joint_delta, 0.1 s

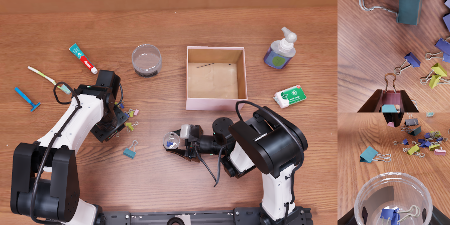R joints 29 121 20 74 -48 -20, 235 21 31, 17 94 -30, 98 -18 -1, 50. L joints -10 98 59 -55 0 -53, 266 203 55, -6 0 -100, 68 -73 -4, 17. Camera 25 32 908, 33 0 -94, -3 -100 -1

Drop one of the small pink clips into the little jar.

R500500500500500500494 L494479512492501500494
